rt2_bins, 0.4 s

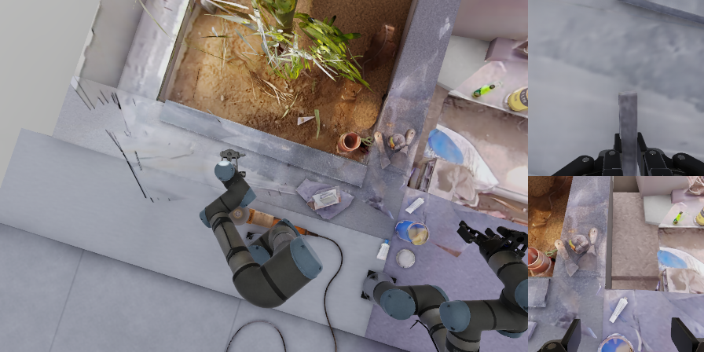R 379 -360 425, 50 1 -87, 2 -100 0, 87. L 310 522 40, 0 0 -100, 25 -97 0, 17. Camera 282 353 1422, 5 2 -100, 30 -95 0

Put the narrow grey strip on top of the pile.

0 128 128 128 128 128 128 0 128 127 128 128 128 128 255
